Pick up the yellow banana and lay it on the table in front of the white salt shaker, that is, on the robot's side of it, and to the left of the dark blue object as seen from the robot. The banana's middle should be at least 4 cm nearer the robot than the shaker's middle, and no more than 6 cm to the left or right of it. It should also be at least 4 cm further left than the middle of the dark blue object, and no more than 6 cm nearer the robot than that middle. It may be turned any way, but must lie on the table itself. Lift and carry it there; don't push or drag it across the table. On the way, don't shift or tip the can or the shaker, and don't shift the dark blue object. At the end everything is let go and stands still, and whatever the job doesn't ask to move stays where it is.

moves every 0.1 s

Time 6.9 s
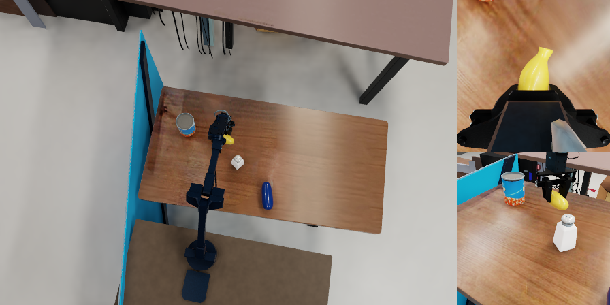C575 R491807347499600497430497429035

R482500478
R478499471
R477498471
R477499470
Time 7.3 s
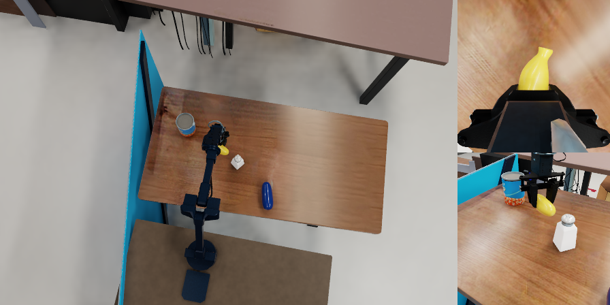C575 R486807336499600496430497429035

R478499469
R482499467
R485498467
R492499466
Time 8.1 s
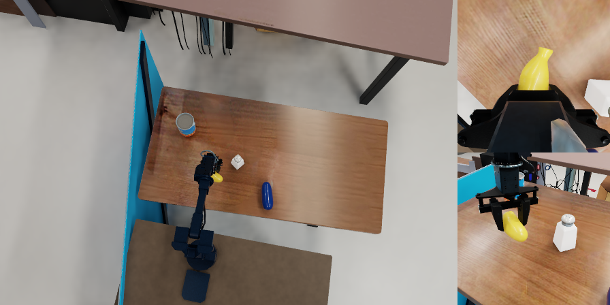C575 R482806311499600496431497427035

R529501477
R530506478
R528509480
R518507487
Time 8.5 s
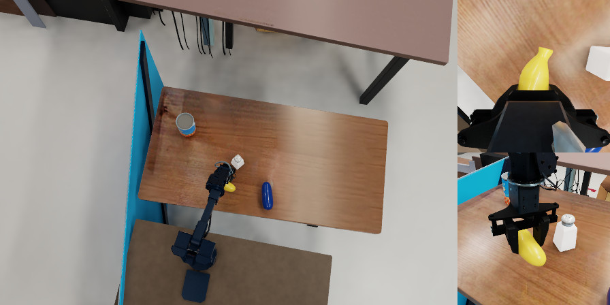C575 R493808303499600497431497428035

R511511491
R509516493
R509518491
R506514493
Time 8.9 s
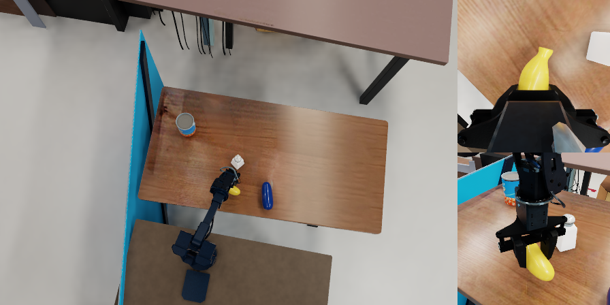C575 R497811301500600499431499428035

R503514495
R500514497
R499513498
R499511498
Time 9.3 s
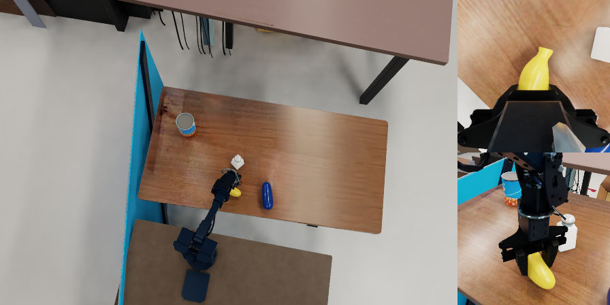C575 R498815300500600499430499428035

R499512498
R499512498
R499511498
R499508497
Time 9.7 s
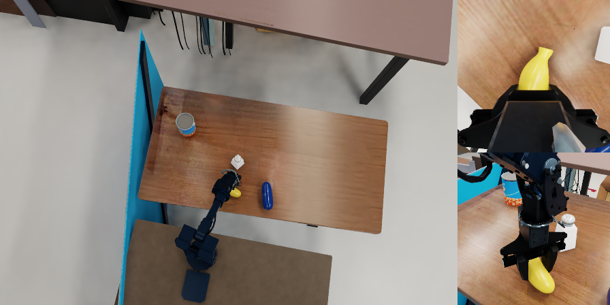C575 R498818300500600499430499428035

R499505498
R499504498
R499504498
R499504498
R499504498
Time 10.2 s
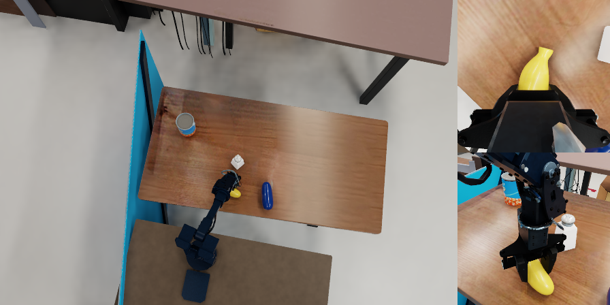C575 R498818300500600499430499428035

R500503499
hold
R500502499
hold
R500501499500500500521
R500501499500500500521
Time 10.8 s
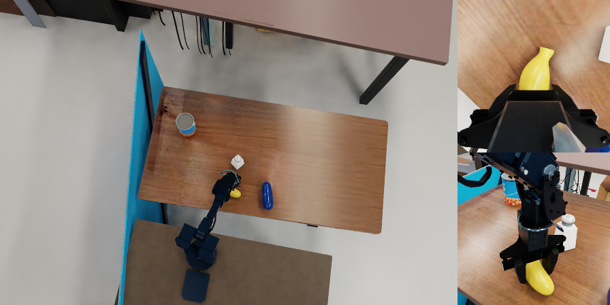C575 R498819300500600498431499428047

R499500500500500500515
hold
hold
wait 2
R500481499
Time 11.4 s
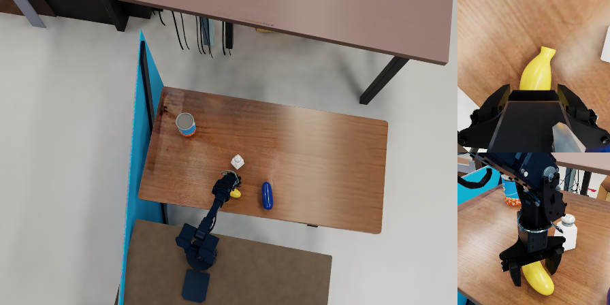C575 R497819299499600498431498428055

R499463498
R495450488
R492443482
R495463488503500499500
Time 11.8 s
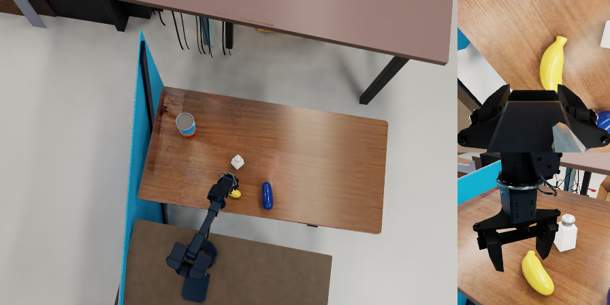C575 R495803294499600497431497428055

R500484498503500499500
R501497500
hold
R500498501
R500498501
